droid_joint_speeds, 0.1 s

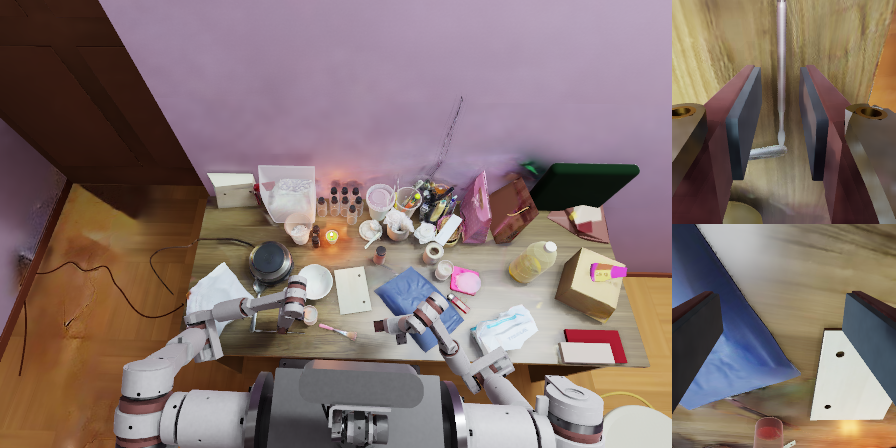R joints 122 -91 -125 -121 17 134 -145, 281 -120 89, 23 5 -97, -20 98 0, 60. L joints -113 -82 163 -124 -38 136 -2, 265 221 55, -13 25 -96, -99 0 14, 19. Camera 2 24 1264, 46 3 -89, 5 -100 -1

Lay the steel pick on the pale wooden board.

[-0.01, 0.01, -0.03, -0.03, 0.00, -0.02, -0.01, 0.24, -0.01, 0.02, -0.01, -0.01, 0.01, 0.00, 0.02, 0.76]
